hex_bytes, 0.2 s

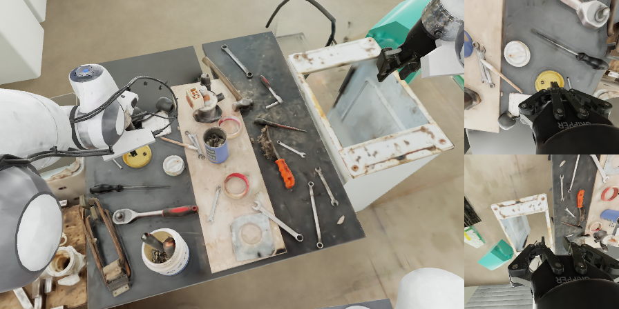R 376 508 473, -1 99 17, -99 1 -12, 49. L -312 794 421, -1 100 -2, -88 -2 -47, 4. Camera 843, 0 89 46, 100 0 0

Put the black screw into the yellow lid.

8008008008008008007577F081084A8077FB807FFF
